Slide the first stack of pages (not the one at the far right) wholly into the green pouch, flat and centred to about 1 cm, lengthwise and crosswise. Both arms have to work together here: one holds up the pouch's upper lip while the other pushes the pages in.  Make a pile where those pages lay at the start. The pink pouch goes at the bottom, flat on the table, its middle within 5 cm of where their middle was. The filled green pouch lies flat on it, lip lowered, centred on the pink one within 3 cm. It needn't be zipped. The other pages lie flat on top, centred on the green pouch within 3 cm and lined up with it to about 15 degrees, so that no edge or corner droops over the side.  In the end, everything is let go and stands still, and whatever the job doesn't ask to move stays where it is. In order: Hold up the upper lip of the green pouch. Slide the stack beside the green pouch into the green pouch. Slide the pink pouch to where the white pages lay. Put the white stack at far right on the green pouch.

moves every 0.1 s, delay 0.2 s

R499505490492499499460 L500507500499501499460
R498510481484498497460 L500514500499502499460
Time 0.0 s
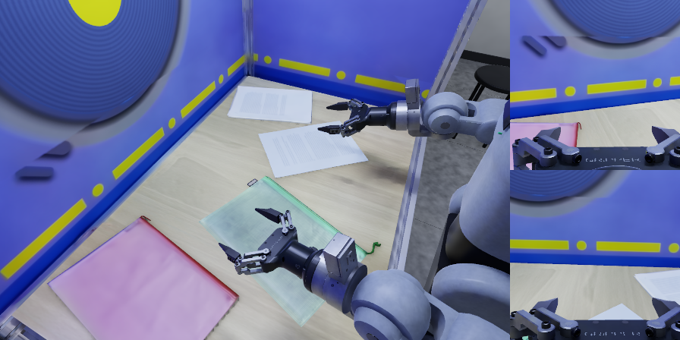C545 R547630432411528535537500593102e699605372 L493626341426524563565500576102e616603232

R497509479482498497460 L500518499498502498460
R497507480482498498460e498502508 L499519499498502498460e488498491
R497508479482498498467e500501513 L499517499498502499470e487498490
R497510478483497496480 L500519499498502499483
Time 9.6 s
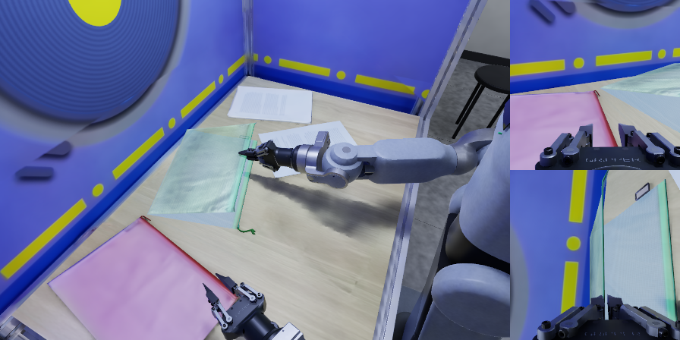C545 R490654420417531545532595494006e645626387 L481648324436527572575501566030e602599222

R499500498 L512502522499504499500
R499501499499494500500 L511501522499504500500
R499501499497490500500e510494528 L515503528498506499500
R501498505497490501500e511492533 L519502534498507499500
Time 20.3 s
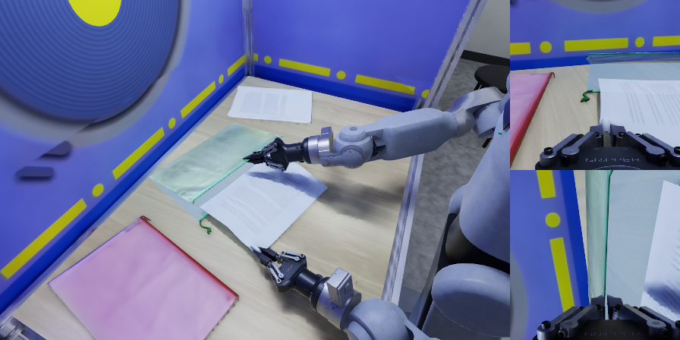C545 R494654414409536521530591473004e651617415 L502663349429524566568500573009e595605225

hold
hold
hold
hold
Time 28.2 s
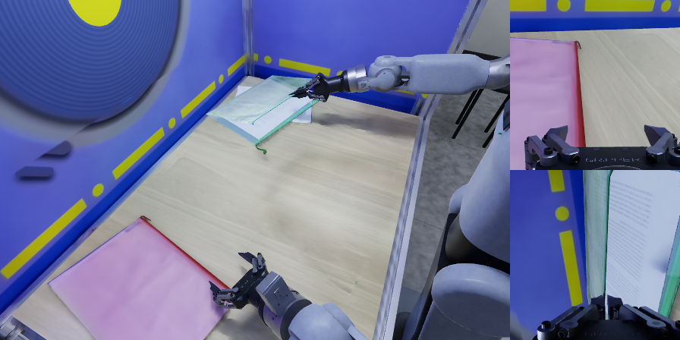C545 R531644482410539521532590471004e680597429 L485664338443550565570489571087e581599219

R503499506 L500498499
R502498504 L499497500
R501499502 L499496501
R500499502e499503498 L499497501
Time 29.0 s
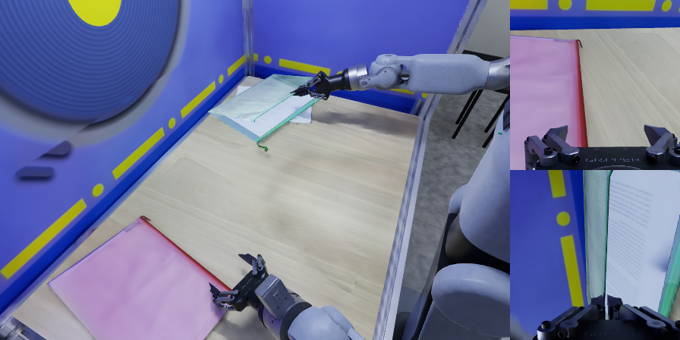C545 R532644485410539521532590471004e680598429 L484663337443550565570488571087e581598218

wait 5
L500508501
L500515502
L501517502
L502513503
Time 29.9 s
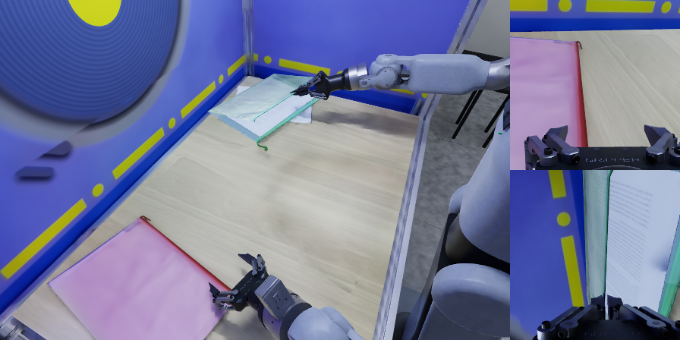C545 R532644485410538521532590471004e680598428 L484664337443549565570488570087e581599218

L506507509
L511506514
L519506521499502499500
L523506526499503499500
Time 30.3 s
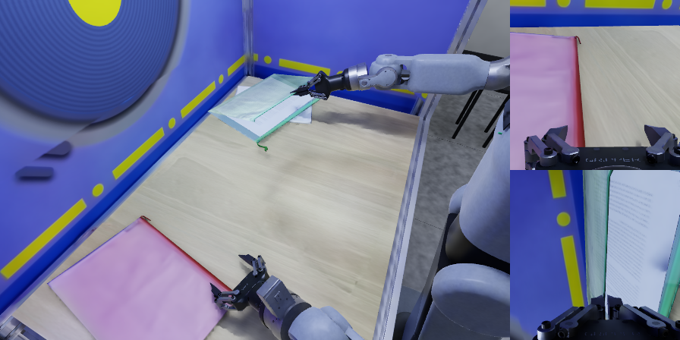C545 R532644485410538521532590471004e680598428 L485667340442549565570489571088e582601221

L525506529500503498500
L525506529500503498500
L525506528499503498500
L526507528499503498500
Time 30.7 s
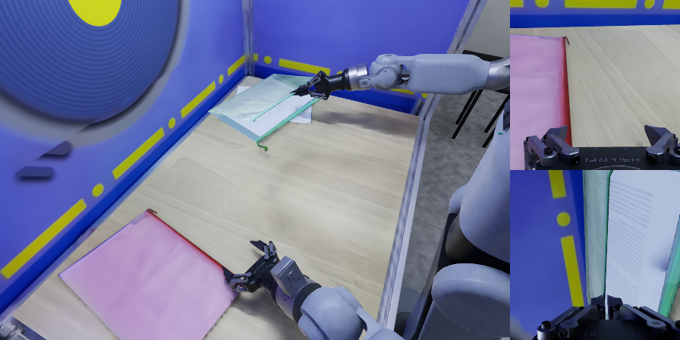C545 R532644485410538521532590471004e680598428 L493667351444548567572489568088e583605226

L526507529499503498500
L526507529499503498500
L524507526499503498500
L521507521499503498500
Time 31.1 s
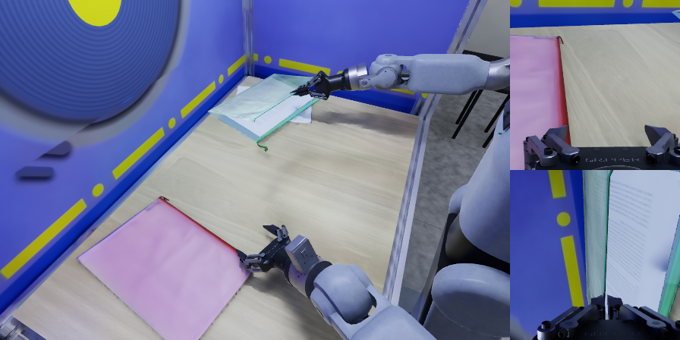C545 R532644485410539521532590471004e680598428 L500667362446548569574489566088e583610231

L518508517499502498500
L512508510e506505508
L511508508
L510508507498501499500
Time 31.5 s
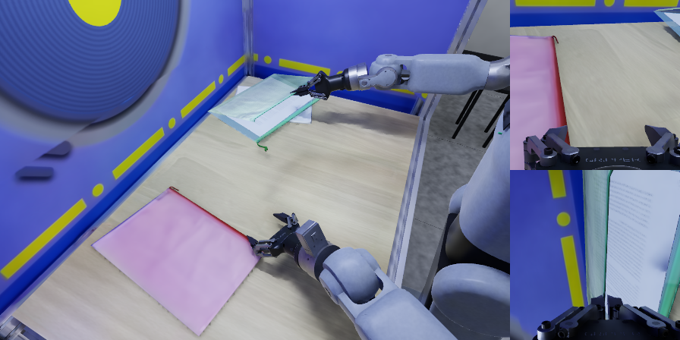C545 R532644485410539521532590471004e680598428 L506667369448548570576488564088e584612235

L511508507
L510508507
L510508506499502498500
L510508506
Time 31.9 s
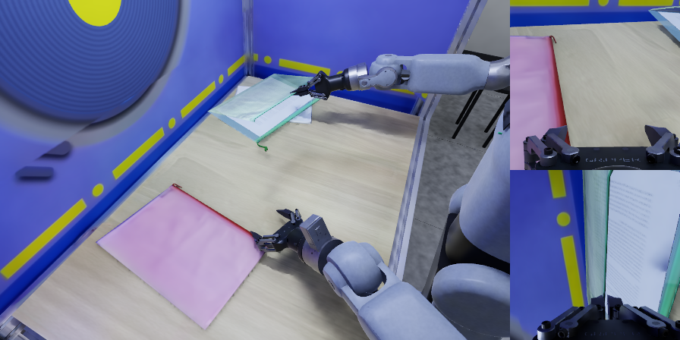C545 R532644485410539521532590471004e680598428 L508667372448548570576489564088e585614237

L509508506
L509508505
L507508502
L505508500
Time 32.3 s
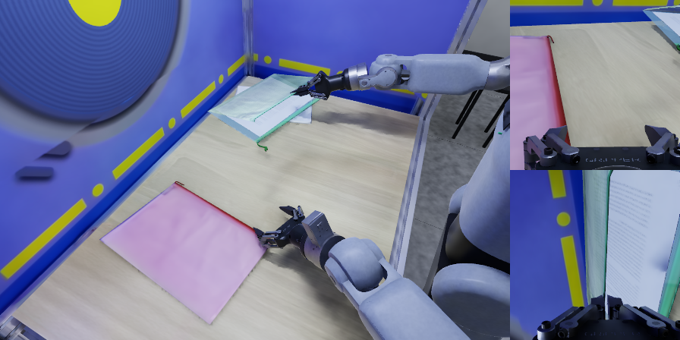C545 R532644485410539521532590471004e680598428 L509667374449548571577488563088e585614238

L505508500
L505508500
L505508499
L505508499
L505508499
L505508499
L505508499
L505508499
L505508499
L505508499
L505508499
L493494490498499498500
L482480481497498498500
L470479478499496500500
L466484483501496501500
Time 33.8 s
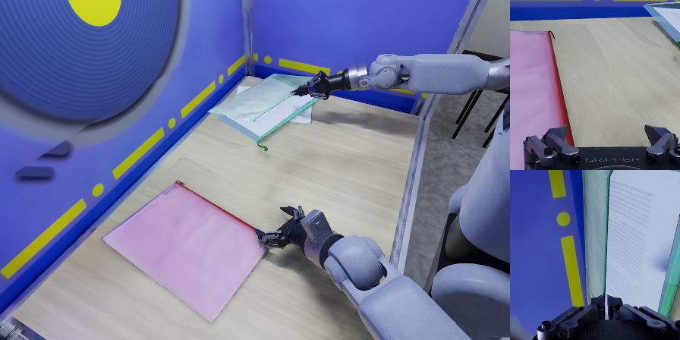C545 R532644485410538521532590471004e680598428 L509666372450552570576488564088e585614238

L467494483500496500500
L464496483501495501500
L464498484501495500500e484497496
L464501484501495500500e482496496
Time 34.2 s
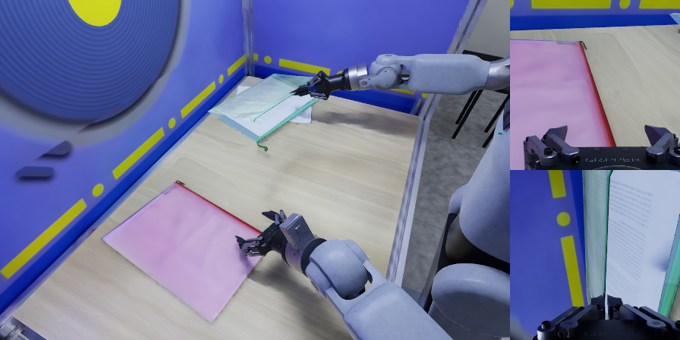C545 R532644485410539521532590471004e680598428 L495662364446551566572487568088e581612235

L461498484501495501500
L464500484501495500500
L463499483501495500500
L464500484501495500500
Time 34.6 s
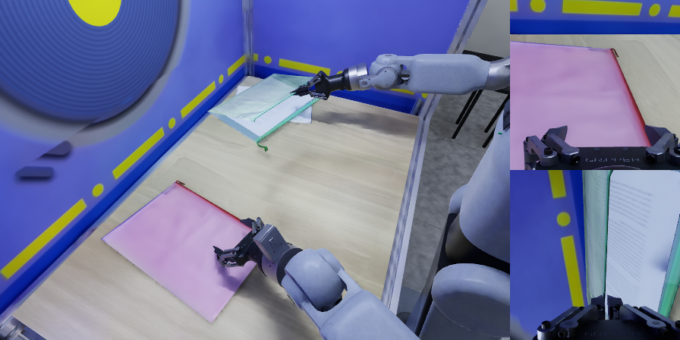C545 R532644485410539521532590471004e680598428 L483662358443551564568485572088e576612235

L463500483500495500500
L464500484501495500500e483498501
L463499483501495500500e482497500
L464500483500495500500
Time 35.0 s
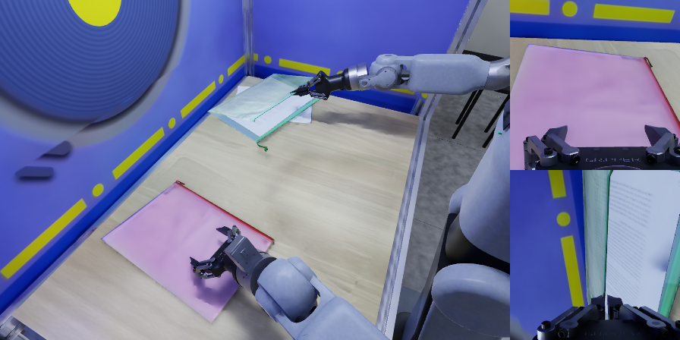C545 R532644485410539521532590471004e680598428 L467663351439551560562483577088e572612236

L467499485500495500500
L478499490501497500500
L481499492501498500500
L481499492500498500500
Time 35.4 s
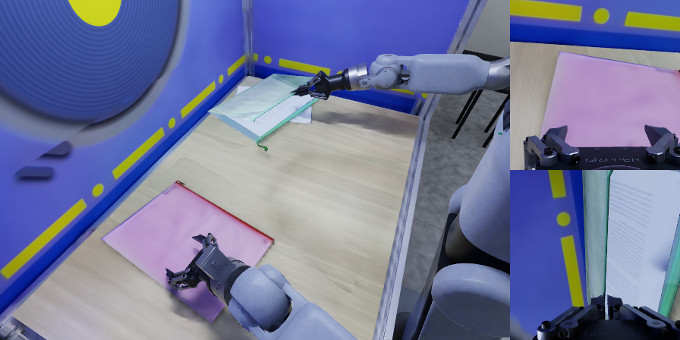C545 R532644485410539521532590471004e680598428 L457664346436552557557483580088e567611237

L481497492500497501500
L485498494e490496498
L488498495501498500500e489495497
L489498496
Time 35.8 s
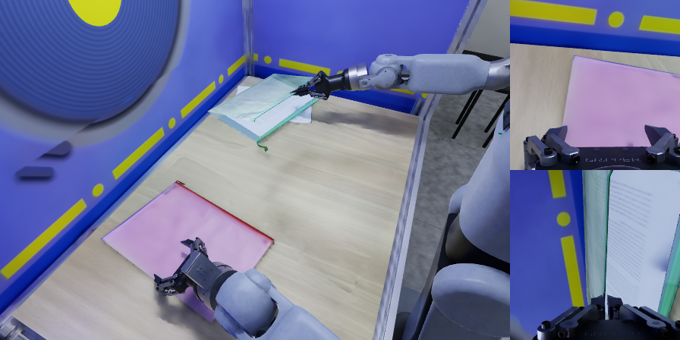C545 R532644485410539521532590471004e680598428 L450664343435552555555482582088e564611238

L491499498
L491498498
L491498497501498501500
L492498497
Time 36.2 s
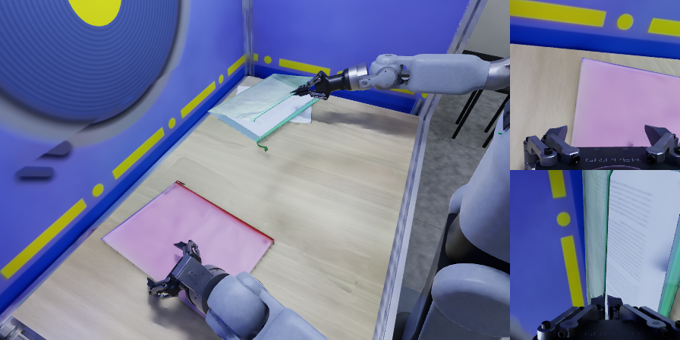C545 R532644485410539521532590471004e680598428 L447664341434552555554482582088e561610237

L495498499e495498499
L496496500e495497498
L497497501
L498498501
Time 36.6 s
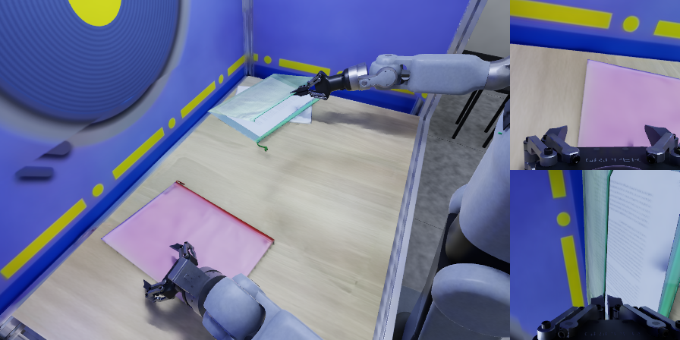C545 R532644485410539521532590471004e680598428 L445664340433551554553481583088e561610237

L498497501
L498498500
L499498500
hold
hold
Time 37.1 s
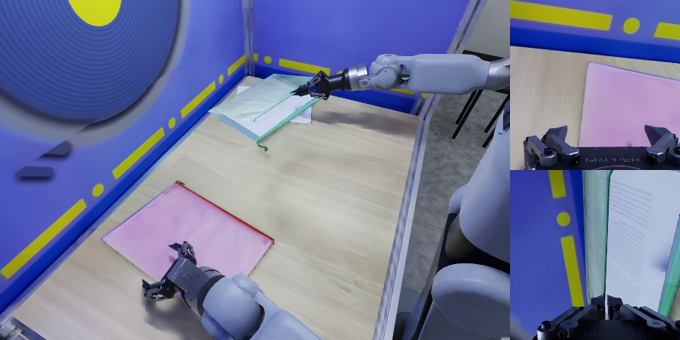C545 R532644485410539521532590471004e680598428 L445664341433551554553481583088e560610237

hold
L497504504500499500500
L494509507
L498512508
L502511505
L508507507
L510503509500501499500
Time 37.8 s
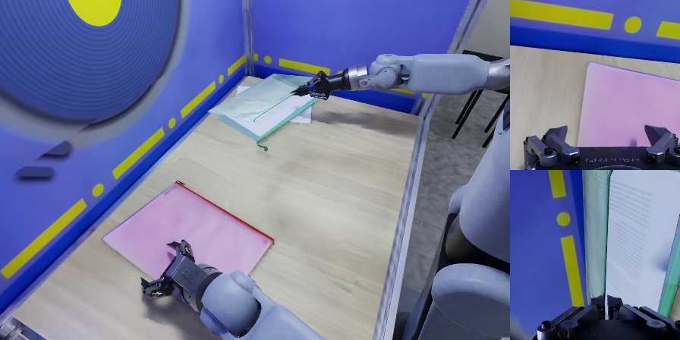C545 R532644485410539521532590471004e680598428 L443666343432551553552481583088e559611240

L520501514500503499500
L529502516500505500500
L534503519500506499500
L533502519500505499500
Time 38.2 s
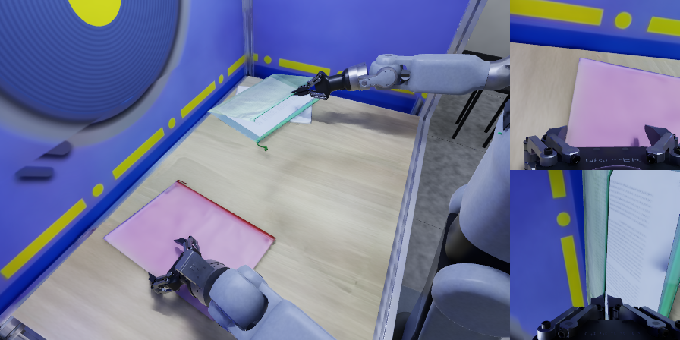C545 R532644485410539521532590471004e680598428 L448667347434551555554482582088e560612240

L532500519500505500500
L534502519500506499500
L533502518500505499500
L532501517500505500500
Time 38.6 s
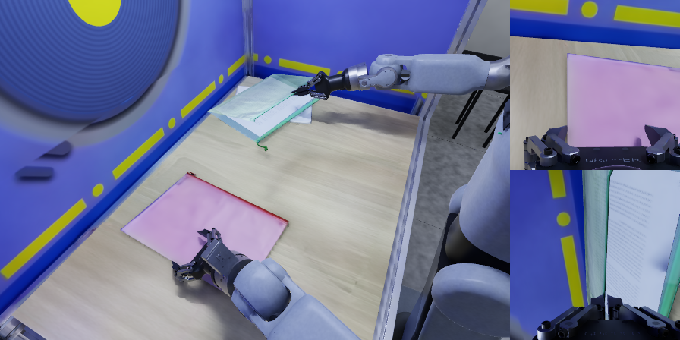C545 R532644485410539521532590471004e680598428 L462667355439551560561481577088e564612239

L534501518500505500500
L533501518500505499500
L531501518501505499500
L525501513500504500500
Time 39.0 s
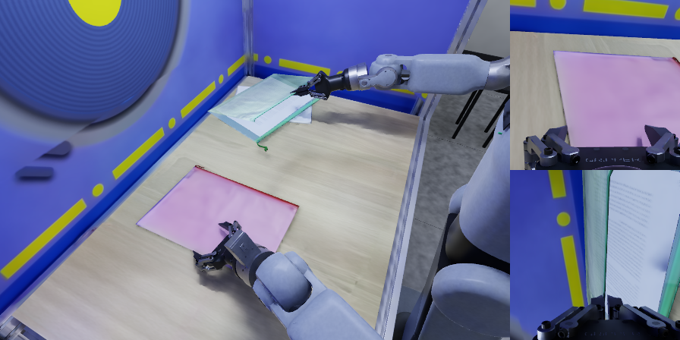C545 R532644485410539521532590471004e680598428 L473667361442551563565482574088e567612238

L521501511500503499500
L513501507
L511502505500502500500
L512502505
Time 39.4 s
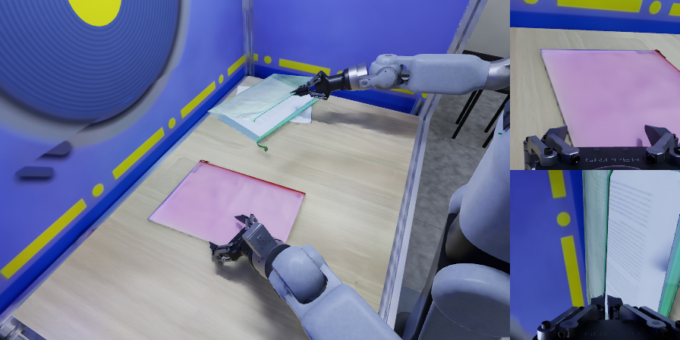C545 R532644485410539521532590471004e680598428 L481667366445551566568481571088e569612238

L513502506500502499500
L511501505
L510502504
L510502504500502499500
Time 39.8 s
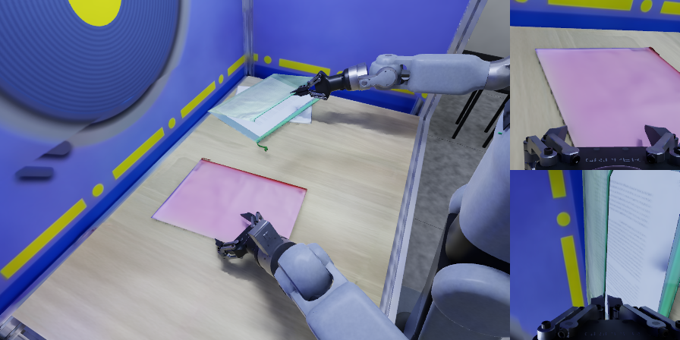C545 R532644485410539521532590471004e680598428 L485667368447551568570481569088e569613238

L510502504
L508502503
L507502502
L505502501
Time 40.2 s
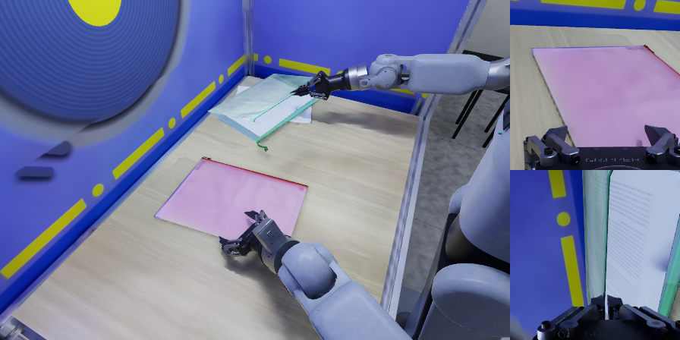C545 R532644485410539521532590471004e680598428 L488667369448551568571481568088e570613238

L503502501
L503502500
L503502500
L502502500
hold
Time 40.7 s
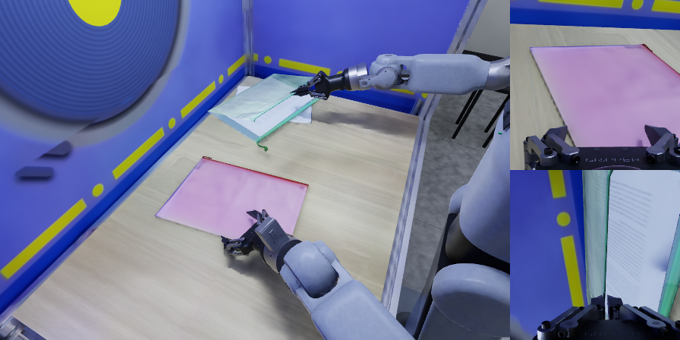C545 R532644485410539521532590471004e680598428 L489667369448551568571481568088e571613238

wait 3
Le512505506
Le524511512
Le529512516
L497499498e530512519
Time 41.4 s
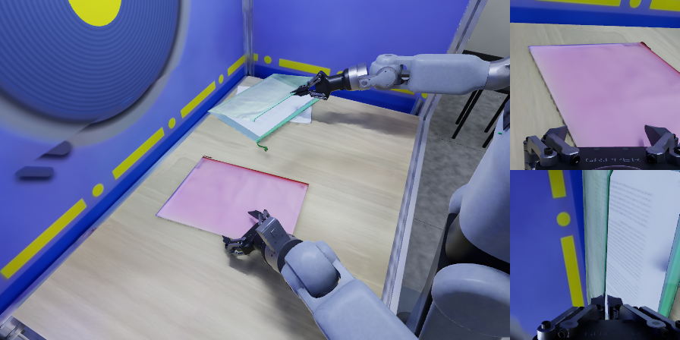C545 R532644485410539521532590471004e680598428 L489668370449551569571481567088e573614240

L499500498e533512522
L500502498e531511521
L500502497
L500502497
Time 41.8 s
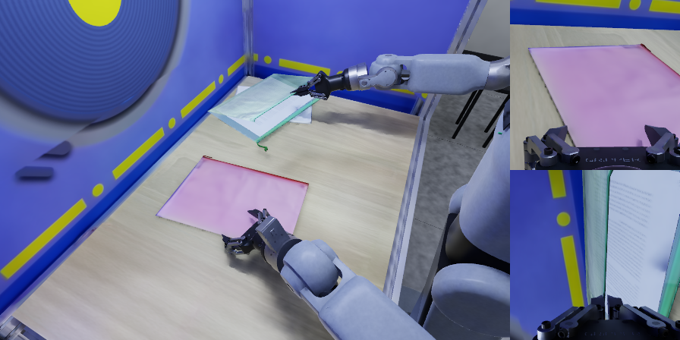C545 R532644485410539521532590471004e680598428 L489667370448551569571481568088e582618245

L500502497
hold
hold
hold
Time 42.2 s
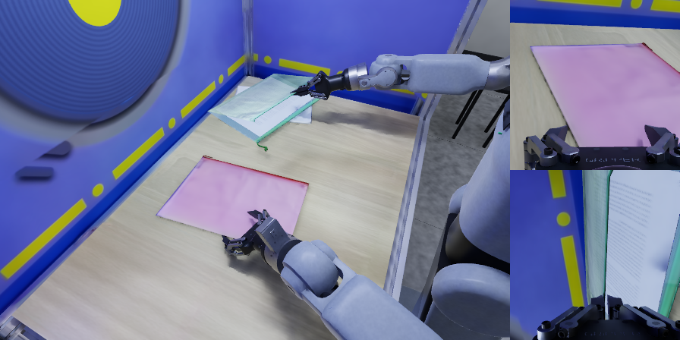C545 R532644485410539521532590471004e680598428 L489667369448551569571481568088e585619247

hold
hold
hold
hold
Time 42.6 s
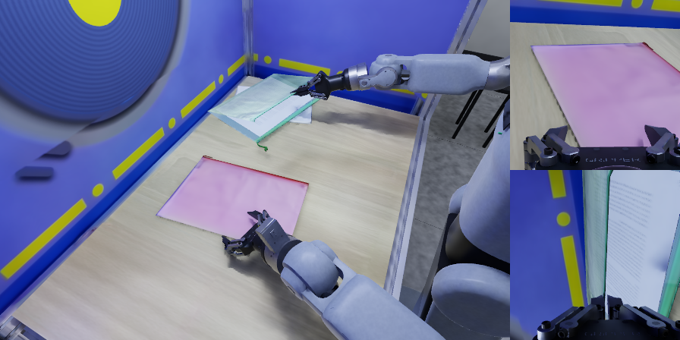C545 R532644485410539521532590471004e680598428 L489668369448551568571481568088e586619248

L491489501503502505500
L481478501507503510500
L471484506505503508500
L469494514501504503500
L467494519501504502500
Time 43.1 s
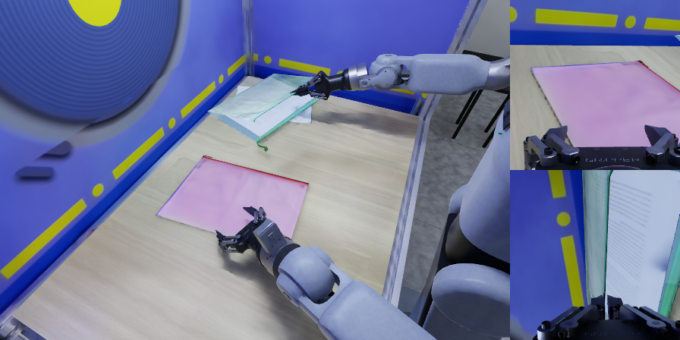C545 R532644485410539521532590471004e680598428 L483662371447542574575483564088e582619248

L481499510
L482502511500506499500
L477502518499510499500e455494508
L464498518498510501500
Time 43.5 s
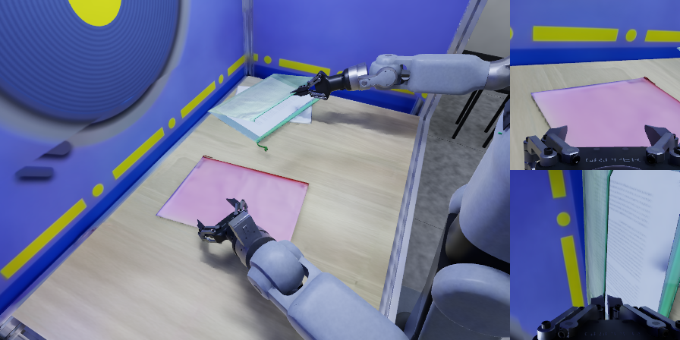C545 R532644485410539521532590471004e680598428 L475660376451541577578483560088e573620252

L480503510499506500500
L480505509498508499500
L477506515497513498500
L469499509497509500500
